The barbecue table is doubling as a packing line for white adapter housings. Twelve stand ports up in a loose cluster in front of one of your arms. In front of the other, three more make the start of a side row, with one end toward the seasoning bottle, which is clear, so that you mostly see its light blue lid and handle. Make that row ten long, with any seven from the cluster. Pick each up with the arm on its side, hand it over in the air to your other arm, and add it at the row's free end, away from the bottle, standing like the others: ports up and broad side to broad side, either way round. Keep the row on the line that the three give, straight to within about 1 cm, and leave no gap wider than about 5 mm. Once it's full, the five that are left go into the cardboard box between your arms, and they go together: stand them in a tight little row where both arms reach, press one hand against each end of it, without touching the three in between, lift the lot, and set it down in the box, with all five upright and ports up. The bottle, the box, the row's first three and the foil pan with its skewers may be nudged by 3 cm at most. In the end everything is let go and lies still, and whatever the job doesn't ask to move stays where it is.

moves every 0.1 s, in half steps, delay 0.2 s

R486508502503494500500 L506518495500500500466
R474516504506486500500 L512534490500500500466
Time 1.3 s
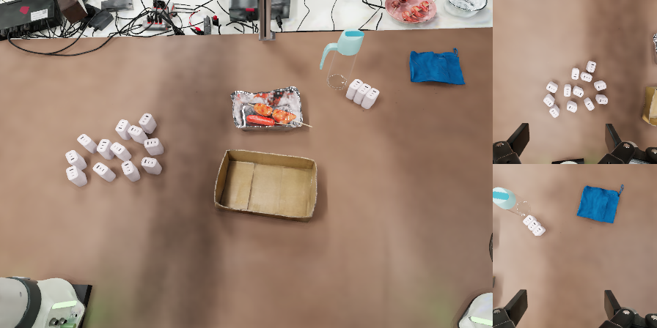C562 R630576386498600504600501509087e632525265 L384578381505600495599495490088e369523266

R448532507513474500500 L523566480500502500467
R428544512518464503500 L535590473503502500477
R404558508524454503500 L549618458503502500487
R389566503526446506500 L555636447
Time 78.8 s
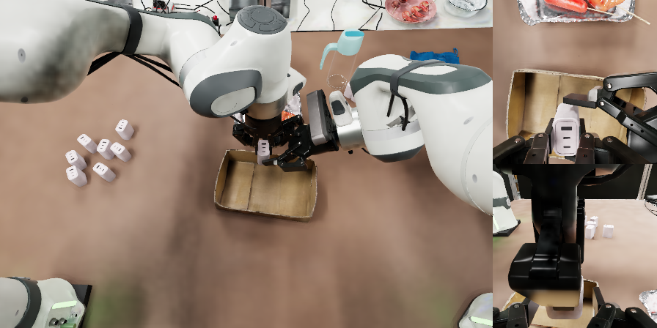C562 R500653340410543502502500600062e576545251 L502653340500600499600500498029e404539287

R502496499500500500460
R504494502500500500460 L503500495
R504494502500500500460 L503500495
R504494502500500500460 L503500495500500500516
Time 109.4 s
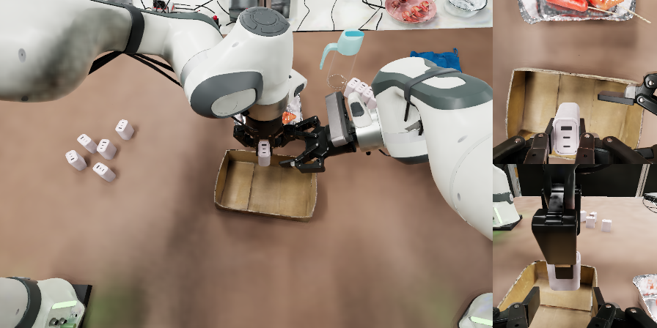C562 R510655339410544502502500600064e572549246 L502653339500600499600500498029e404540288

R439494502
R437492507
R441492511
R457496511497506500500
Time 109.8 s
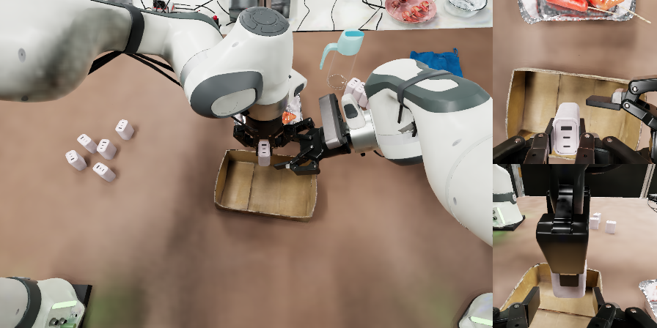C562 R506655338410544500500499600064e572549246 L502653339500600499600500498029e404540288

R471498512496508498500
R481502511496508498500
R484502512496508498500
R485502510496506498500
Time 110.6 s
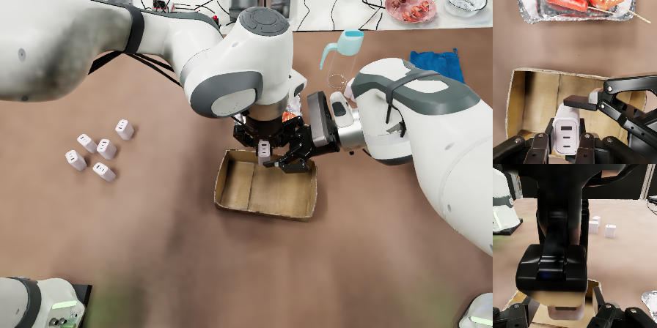C562 R500653338410543501501500600064e571549245 L502653339500600499600500498029e404540288

R500508503500500500460
R503504503500500500460
R501500502500500500460
R503498503500500500460 L502500496
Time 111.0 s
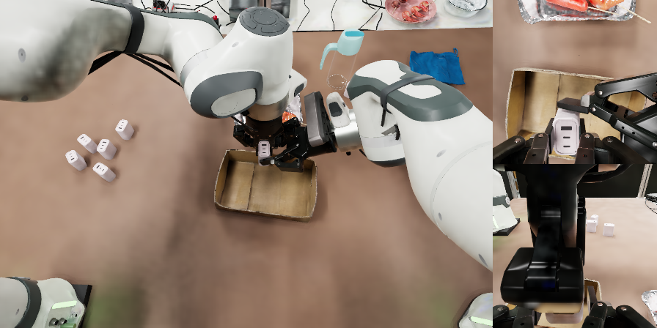C562 R499654339410544502502501600051e570551244 L502653339500600499600500498029e404540288

R503498503500500500460 L502500496
R503498503500500500460 L502500496499500498516
R503498503 L502500496499500498516
R503498503 L502500496499500498516
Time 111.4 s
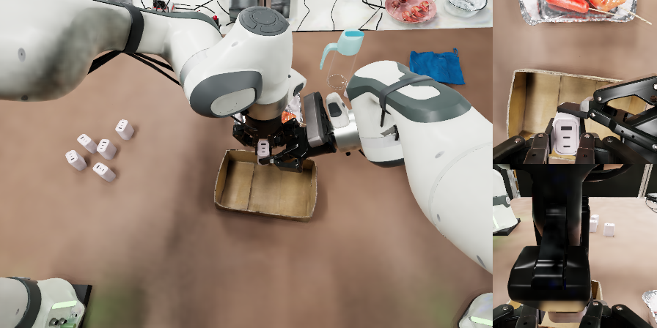C562 R499654339410544502502501600044e570551244 L501653340500600500600500498029e404540288

R503498503 L500500497500500500510
R503496503 L499482498
R501494502 L497464500
R500494500 L497442500
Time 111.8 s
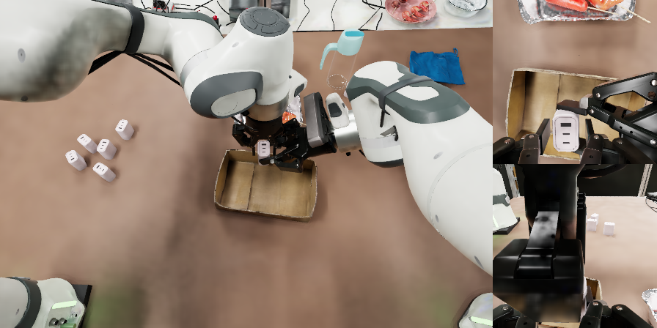C562 R499655339411545502502501600044e569551244 L502653339500600500600500498045e404540288

R499496498 L497426500
R519496497 L467434502
R537498497 L437448504
R571500497 L399476505497508500524
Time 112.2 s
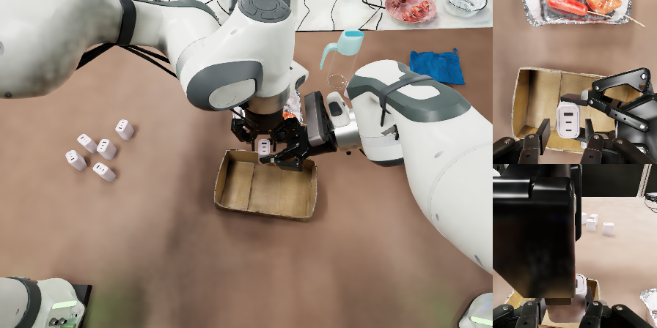C562 R499654339410545502503500600044e570551244 L501646339500600500600500499045e402537286

R603502494e536462527 L369496504497516500524
R635506497500506503490e548452535 L351510504499520498522
R656504503500512506490 L347516503500522497513
R666502506501518507490 L347518503503524495500
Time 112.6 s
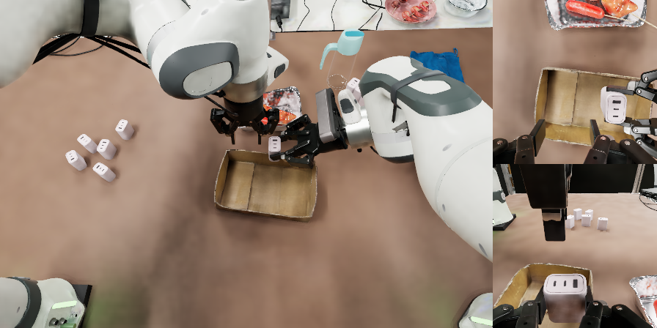C562 R509655342412547505505501600044e570550245 L489642340498600498600502497060e395532281

R668502506501520510490 L345518501505524496500
R666502506502520509490 L347516503506524495500
R666504506502520509490e558456555 L348514504506524495500
R662506508502520509490e555462561 L349514506506524492500
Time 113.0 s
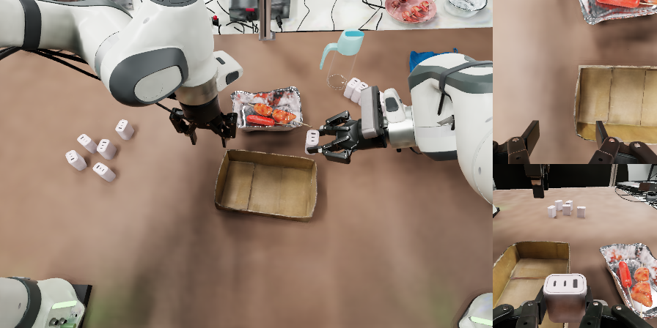C562 R533658349413547516518501598044e574547250 L467645341497600497599502487069e386527272

R661504509502522509490 L349514506506524492500
R658504512503522510490 L349514506505524493500
R656504513505522509490 L351514507506524495500
R655506515504522507490 L355518509506524495500
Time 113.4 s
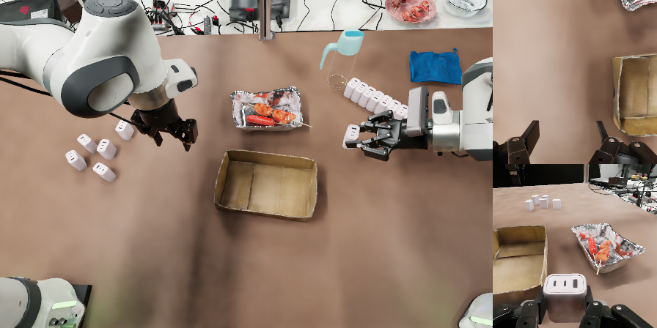C562 R560661354417547529533501594044e578544259 L444648341497600497597502478069e379524263

R656506516505522506490 L357522509508524493500
R656508519504520505490 L361530506506526492500
R657512520505520503490 L363536507505526493500
R656520519504520502490 L367546508505524493500
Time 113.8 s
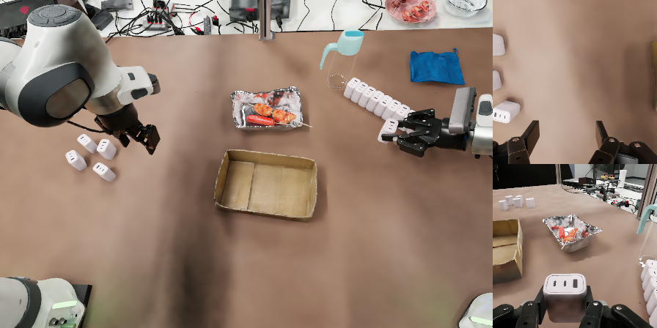C562 R585662360421546541547502588044e583545270 L422651342497600497595502468069e374522256

R653526522503520500490 L373552509506524495500
R644540524503518500490 L383562511507524496500
R637552527503518500490e535572615 L390566510506524498500
R600576522502512499490e526586610 L407568511506524498500
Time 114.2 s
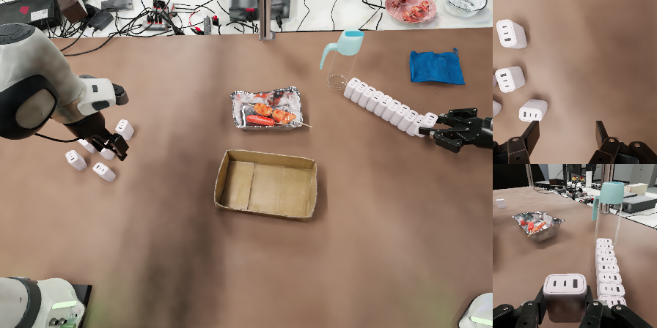C562 R608663364428544553559501580044e588547283 L404657343499600497592500461069e371522253

R568594518502508499490 L420568514504522499500
R528594511 L438560517504518499500
R502586506 L451554516503516500500
R491556502504496499490e480566535 L469536516503514500500
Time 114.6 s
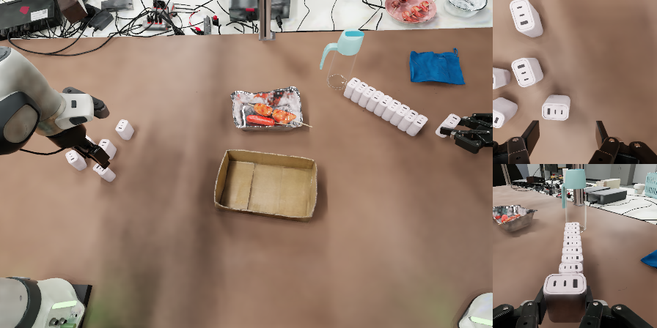C562 R628671369434544561569502573044e595555298 L389666342500600498588499453069e369522257

R490530501506496498490e482546518 L482522516504510502500
R492512499506496498490 L490512516506508500500
R493504498506496498490 L492506515506508500500
R490498498506496500490 L492506515504508499500
